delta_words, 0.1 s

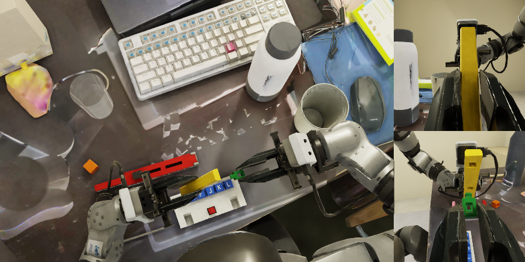R 76 793 93, -95 3 -31, -30 3 95, 13. L -5 801 74, 87 -40 29, 30 -2 -95, 18. Camera 984, 0 98 20, 100 0 0

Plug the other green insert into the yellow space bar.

R left 8 up 11 away 4 tipaway 1 tipleft 1 close 13 L right 0 tipaway 0 close 14
